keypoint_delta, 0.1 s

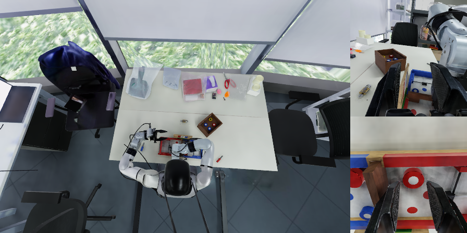R 20 1098 107, 0 100 0, -99 0 11, 33. L -48 928 193, 99 -11 5, 4 -10 -99, 38. Camera 1122, 1 95 32, 100 -1 0

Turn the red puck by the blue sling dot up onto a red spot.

R501482501495501499504500498 L500500500500499496500501504
